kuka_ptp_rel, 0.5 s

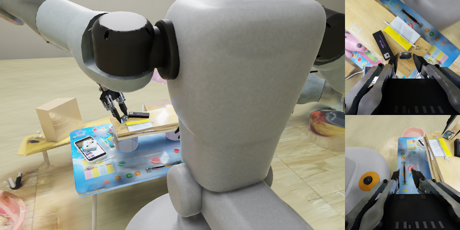R joints -52 40 -2 122 11 -30 -56, 279 -4 128, 0 76 -65, 100 -1 0, 29. L joints 136 57 -77 -75 -37 -27 65, 454 153 126, -31 -29 -90, -65 76 -2, 39. Camera -473 299 663, 81 -30 -49, -35 -94 0

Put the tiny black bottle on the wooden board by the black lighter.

R: GRIP(30.1)
L: PTP_REL {A1 -1.38, A2 -0.32, A3 -0.05, A4 -0.60, A5 -0.88, A6 0.27, A7 1.08}
L: GRIP(42.9)
